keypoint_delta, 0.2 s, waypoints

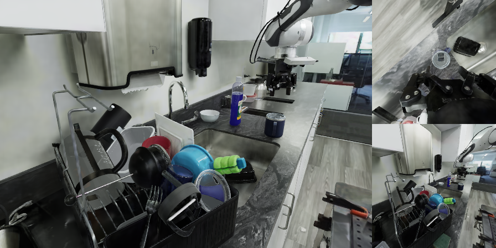R 448 231 1016, 1 100 -4, -95 0 -30, 88. Camera 586, 0 35 94, 100 0 0

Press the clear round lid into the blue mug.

R500500499504499502495499498
